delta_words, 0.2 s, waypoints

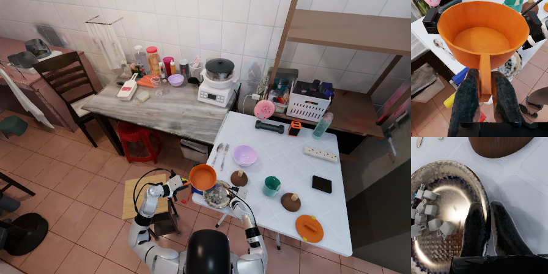R 128 1002 421, -9 67 74, 86 43 -28, 8. L -102 813 399, 76 47 45, 41 19 -89, 10. Camera 1034, -1 76 65, 100 2 0

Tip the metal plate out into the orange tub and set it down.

R right 4 up 4 near 3 tipnear 1 close 8 L right 0 tipaway 0 close 10
